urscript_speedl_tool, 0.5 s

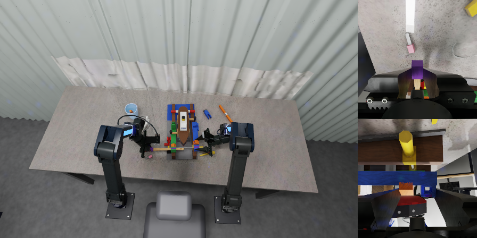R 107 1069 404, -91 42 -6, 2 -10 -99, 58. L -173 1092 384, 34 93 -12, -1 13 99, 20. Camera 1173, 0 88 47, 100 0 0

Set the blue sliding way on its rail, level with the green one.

speedl(in_tool([0.006, -0.008, 0.018, 0.00, 0.00, 0.00]), a=5) # right
rq_move(204) # right
speedl(in_tool([-0.010, -0.001, 0.001, 0.00, 0.01, 0.00]), a=5) # left
rq_move(255) # left
